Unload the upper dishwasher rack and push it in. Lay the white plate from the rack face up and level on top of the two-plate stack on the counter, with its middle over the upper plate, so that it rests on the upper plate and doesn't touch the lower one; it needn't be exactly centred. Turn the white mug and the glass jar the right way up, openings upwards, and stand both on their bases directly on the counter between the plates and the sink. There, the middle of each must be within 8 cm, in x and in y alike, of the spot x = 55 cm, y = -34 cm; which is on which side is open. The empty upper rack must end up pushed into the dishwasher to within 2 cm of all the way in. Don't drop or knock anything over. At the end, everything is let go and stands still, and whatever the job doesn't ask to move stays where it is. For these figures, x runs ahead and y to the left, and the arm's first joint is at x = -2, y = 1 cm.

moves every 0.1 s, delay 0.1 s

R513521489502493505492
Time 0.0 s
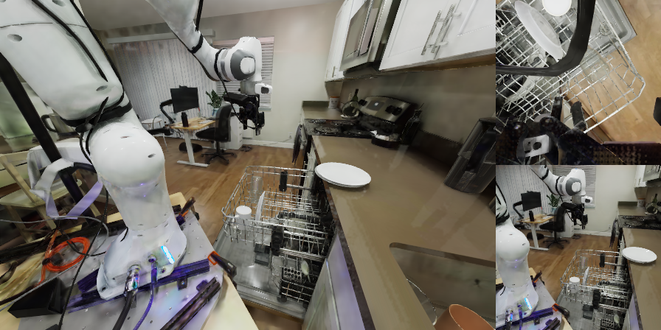C527 R504551431502599512438492578083e432449334

R525541479504485510492
R537560470506479514486
R546570467507476516492
R548574469508475516486
R548573472508475516493
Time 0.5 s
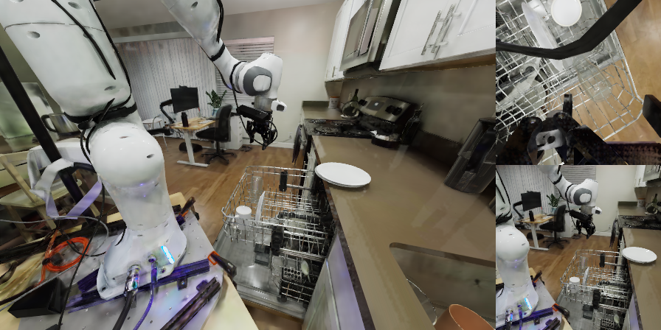C527 R512566420486598515426479564066e442450338

R549570476508475516486
R548569477508474517492
R541565482508476517488
R535562486507478516494
R518555496506483513494
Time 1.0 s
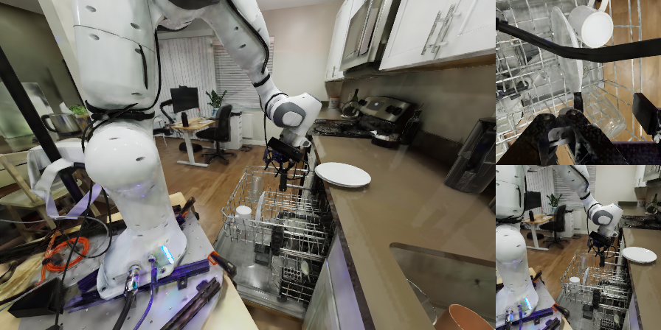C527 R527593407463592515416460538047e466459351

R504548505505487510500
R491542512504491507500
R483537516504493506500
R488522514504496504500
R497511511504498501500
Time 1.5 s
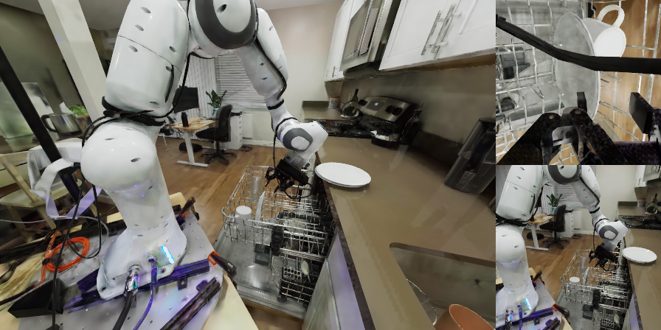C527 R525612405451586511417450525044e481470358

R504503508503499499500
R507498507503499499500
R507497507503500499500
R506498506
R505498506
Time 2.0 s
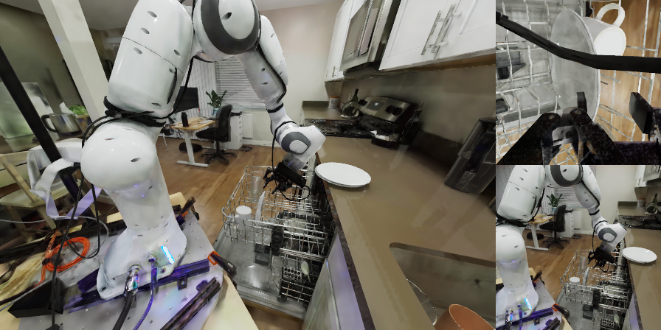C527 R524614406450586511417449523044e482472359

R504499506
R504499506
R504499506
R504499506
R504499506
R504499505
R504499503
R503500501
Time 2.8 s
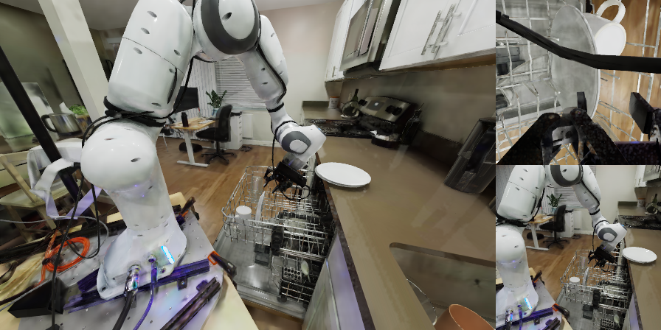C527 R525613407450586513417449522044e482472359

R501501500
hold
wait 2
R495510502
R489519503
R489518503
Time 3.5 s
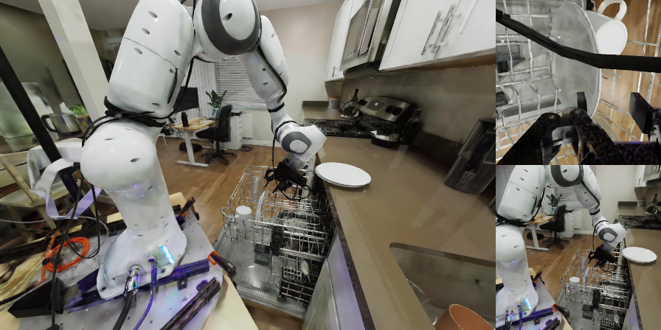C527 R525614408451586513417449522044e483473359

R486521502499500499495
R486520501499500499495
R486518500
R488513499
R489511499
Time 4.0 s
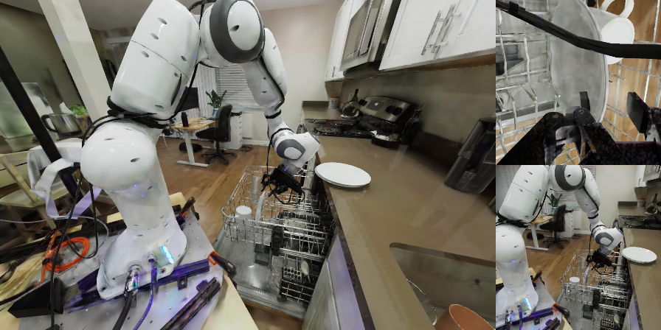C527 R522622410451586513417449522038e485475361

R490509499
R491508500
R490508500
R490509499
R490509499499499498500
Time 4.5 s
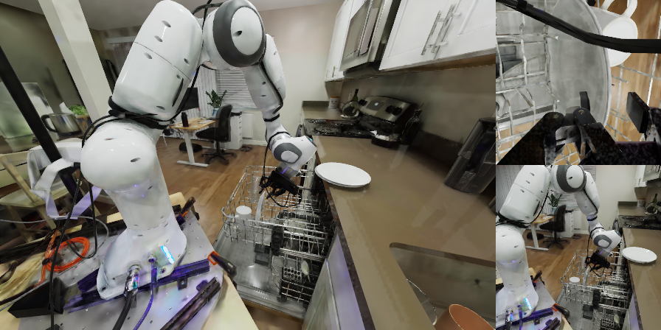C527 R519625411451586514417449523038e486477362

R491508499
R492505498499499499461
R494503498499500499461
R496501498499500499464
R496500497499500499474
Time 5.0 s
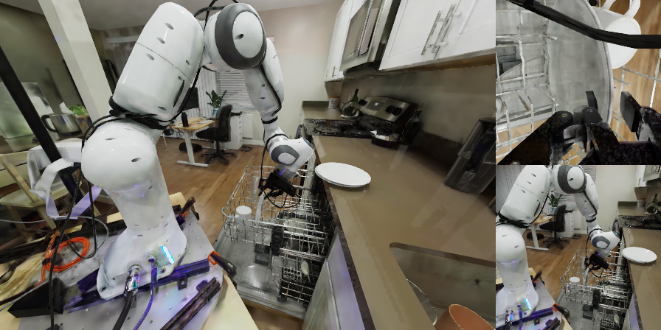C527 R518628411451586513417450522021e486478363

R496500497499500499483
R495500497499500499492
R495500497499500499494
R495500497499500499494
R495500497499500499494
R495500497
R495500497
R495500497
R495500497
R495500497
R495500497
R495500497
R495500497
R495500497
R495500497
R495500497
R495500497
R496488497
R497476497
R499457496
R500439496499499498494
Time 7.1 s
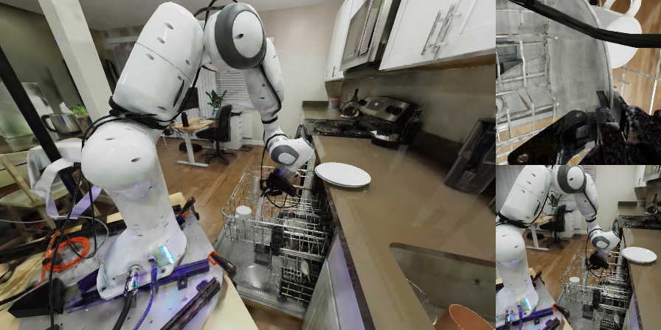C527 R518627411452587514416450522006e485476362

R501420494498499496494
R501408491496500495494
R499407488494500491494
R496411487493500488494
R497420486492500481494
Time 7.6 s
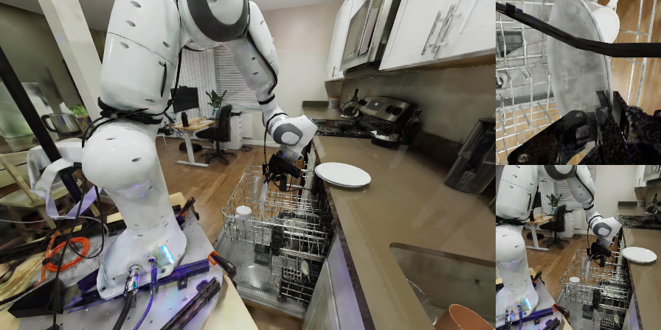C527 R522605413458590514413456521006e474465356

R497428486491501476494
R497434486491502472494
R498438488491502470494
R499439488492502469494
R501439489493502468494
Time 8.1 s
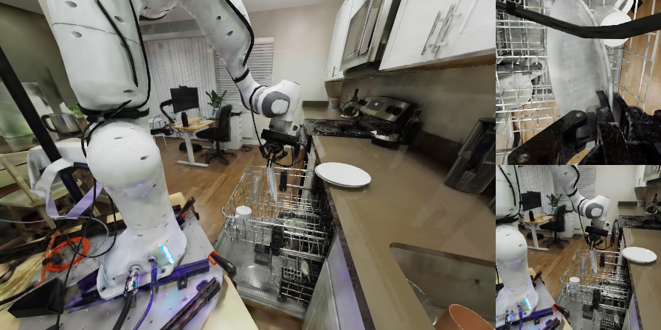C527 R524584413483598505404482523005e456454348

R502439490493502467494
R503439490494502467494
R503439491494502467494
R505439491494502467494
R509442490494502467494
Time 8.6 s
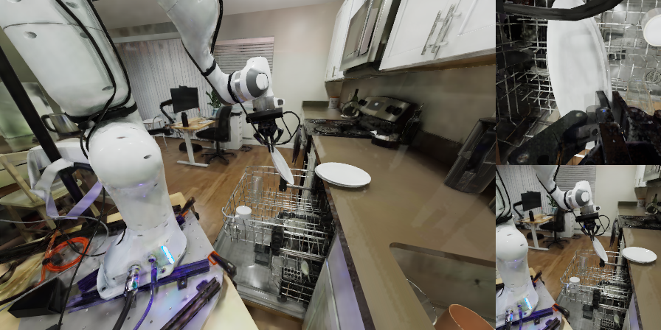C527 R526563412525597495406525522005e438449337

R514445489495502467494
R522454486495502469494
R529461484495502471494
R539474483495503473494
R547483484495503474494
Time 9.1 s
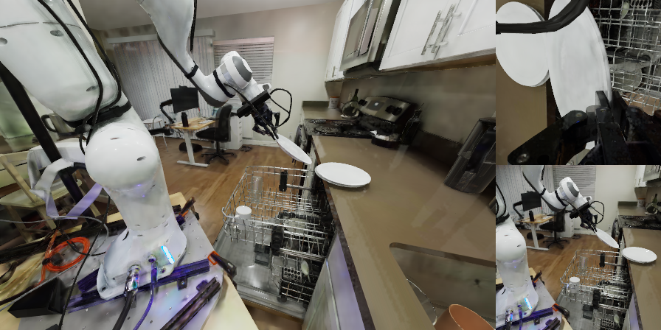C527 R532549411557581488421558519005e428449333

R556496484496502477494
R562506487496502479494
R568514489497502481494
R572516492497502481494
R572514495497501482494
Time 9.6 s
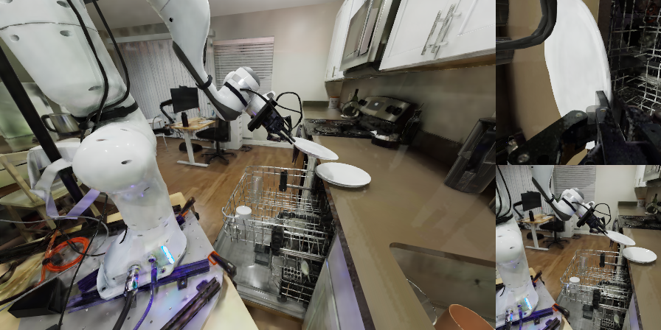C527 R549553403575564482438577515005e436449338

R571512496497502483494
R564507497498502485494
R558502498499502487494
R551498497499502489494
R546495496500502490494
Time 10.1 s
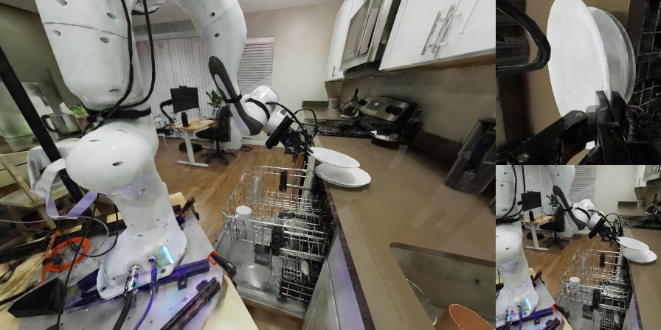C527 R568563400582554480447584512005e455453345

R535489497500502491494
R526485498500501492494
R519481499499501492494
R516479500499501492494
R514479499499501492494
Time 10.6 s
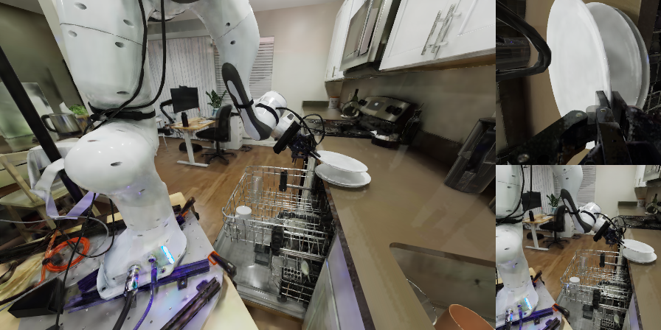C527 R574566400582554480448584512005e462456346

R514479499499501492494
R514479499499501492494
R514479499499501492494
R514480499499501492494
R513480498499501492494
R511483499500501494494
R508486499500501495494
R508487499500501495494
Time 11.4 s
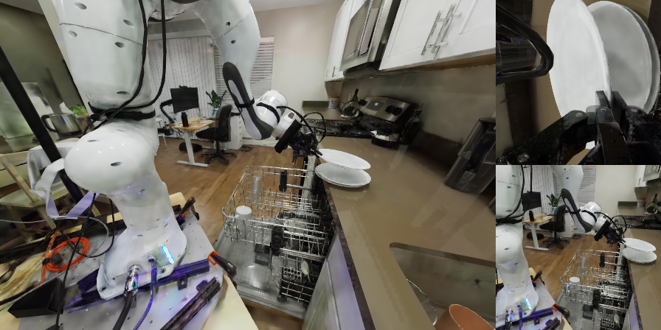C527 R576564400583551480450586512005e462456346

R508487499500501495494
R507487499500501495494
R510497497500501496494
R513508496501501497494
R513507496501501497494
R515511496501501497494
R515511498501501497494
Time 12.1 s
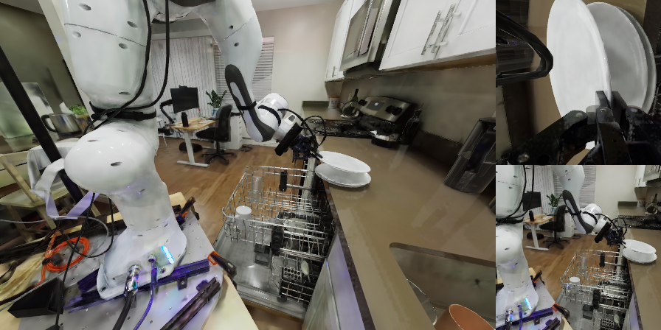C527 R577568399583552480450585513005e464457347

R516510498501501497494
R514504499501501497494
R514502499501501497494
R513500499501501497494
R513499498501501497494
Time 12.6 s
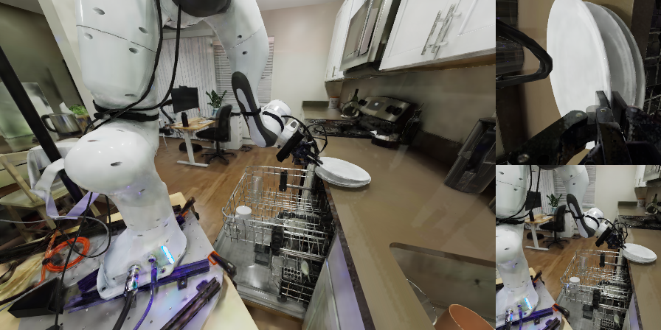C527 R578575398582554479448584514005e468459348

R513500498501500497494
R513500498501500497494
R512500498501500497494
R511501498501501497494
R510500497
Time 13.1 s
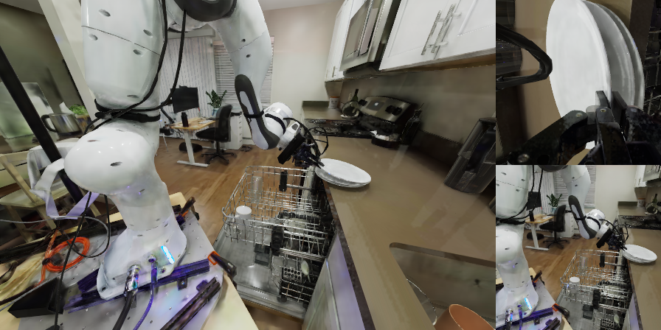C527 R580576398582553480449584515005e470460349

R509500497
R509500497
R508499497
R508499497
R508499497
R508499497
R508499497
R507499497
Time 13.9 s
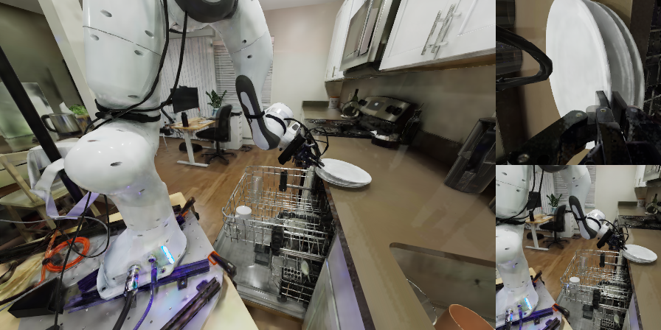C527 R580577398582553480449585516005e471461349

R505499497
R503499498
hold
hold
hold
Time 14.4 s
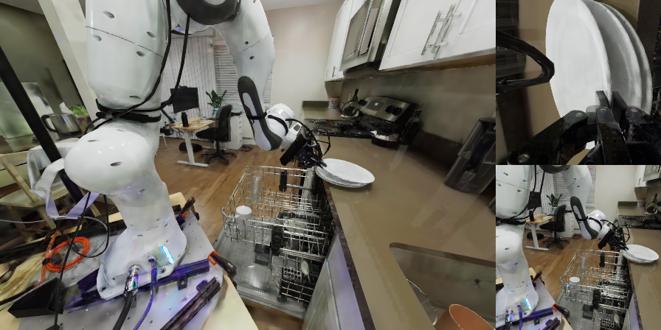C527 R582577398583552479451586516005e472461349

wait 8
R499499500500500500514
hold
R499498500500500500510
R498498501
R491495503
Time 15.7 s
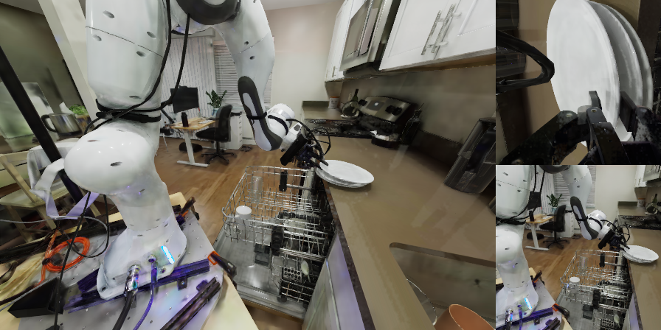C527 R583577397583552479451586516018e472461349

R484492505
R477488507
R471485507
R461483507500500500505
R453483508500501500505
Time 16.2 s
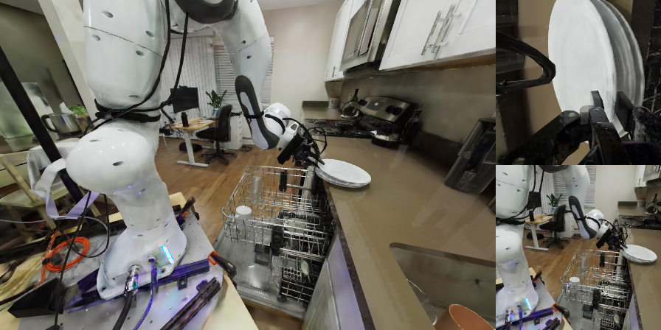C527 R579576400583552480451586516016e470460350

R445487514500501503511
R440492520501501507508
R437506538503500518519
R436517552505499527514
R438526567507498534524
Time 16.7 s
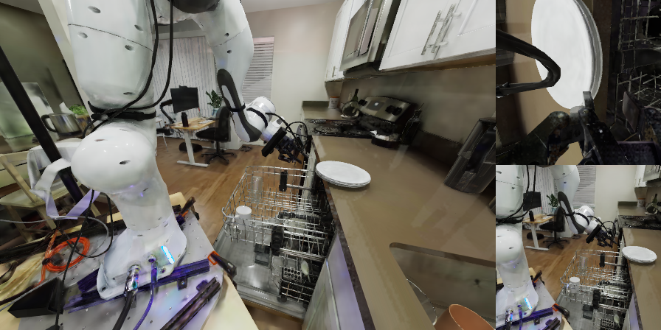C527 R561574410578559481444581519036e462457351

R441529576509497537515
R445533582510497538527
R447537585510496539520
R451543581510496537525
R453546577511496534517
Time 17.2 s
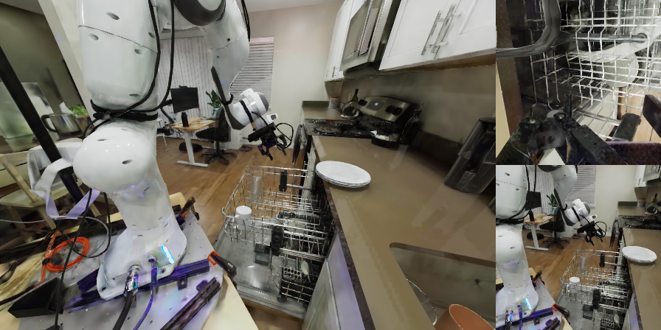C527 R539583434546588487416548526068e465460355

R458550565510497530514
R461553556509497526507
R465555544508497522500
R467557536508498518500
R468558530508498515500
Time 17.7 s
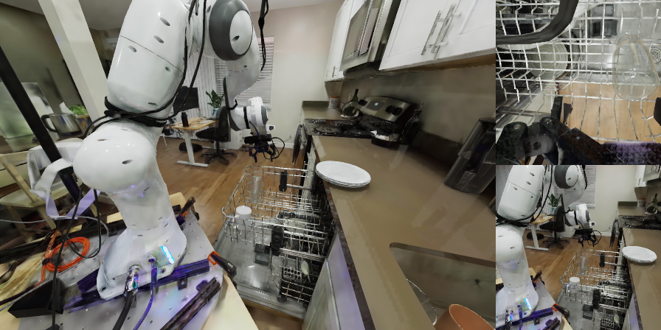C527 R523602452516598494405517527083e478471363

R468558527507498514500
R478539523506499510500
R489521519505499506500
R498506516505500503500
R502497514505500502500
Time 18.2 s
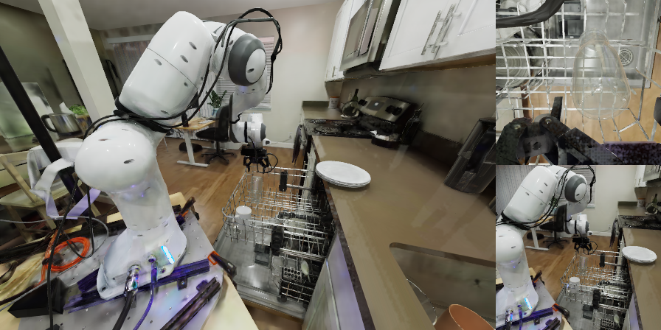C527 R513620456504600497404504527083e486481368

R502494513504499501500
R501495512504499501500
R500496511504499501500
R500496510504499501500
R500496510504499501500
R500496510504499501500
R500496510504499501500
R500496510504499501500
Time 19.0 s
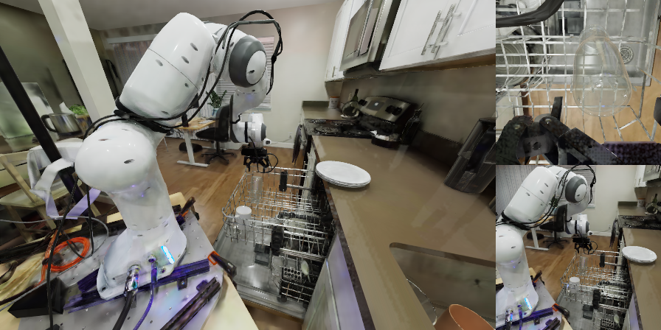C527 R514619457504600498404504527083e486482368

R500497508503499502500
R500498505
R501499502
hold
hold
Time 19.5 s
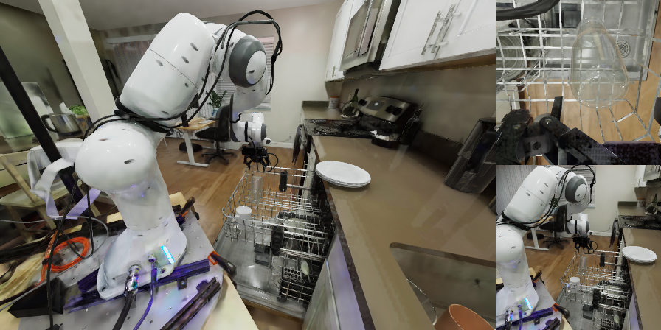C527 R514619459503600501404502527083e486482368

hold
R500511501
R500522501501500499500
R500532502
R500538502502500499500
R501538503
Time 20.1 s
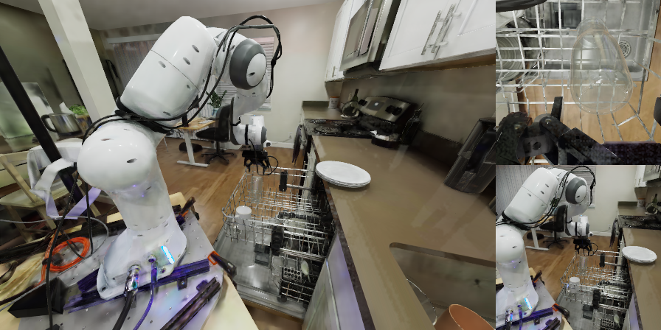C527 R514623459503600502403502526083e487484370

R502534504
R503529505502501498500
R502519505502501498500
R502515505501502498500
R502513504
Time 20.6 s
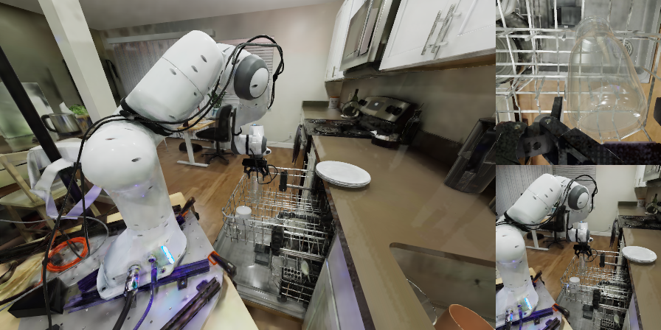C527 R514634459502600504403501525083e489490374

R502512504
R502513504501501498500
R502513503
R502513503
R502512502
